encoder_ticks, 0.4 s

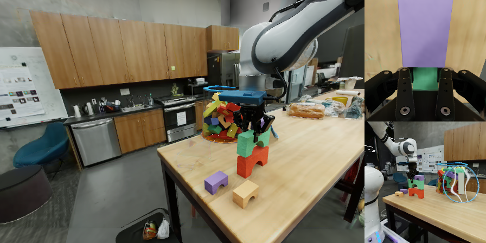R joints -1 -22 7 -146 3 125 95, 413 52 140, 0 0 -100, -100 1 0, 35. Camera 149 499 364, 81 -51 -29, -55 -83 -9
2039,1792,2131,392,2077,3472,3124,35

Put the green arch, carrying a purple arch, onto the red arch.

2036,1817,2140,398,2066,3476,3131,0
